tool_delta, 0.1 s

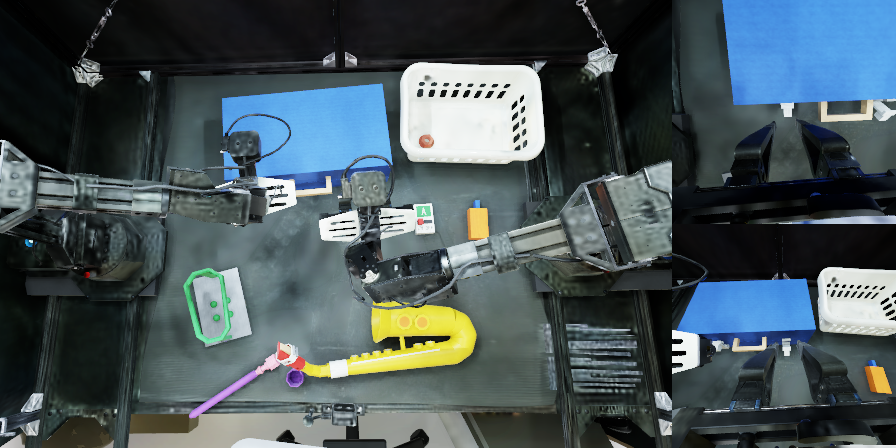R 29 696 221, -7 56 82, 100 0 9, 28. L -166 773 228, -6 92 38, 99 2 11, 29. Camera 860, -2 98 22, 100 2 0

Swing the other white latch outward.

R500500500500500500501 L500504514499500501499
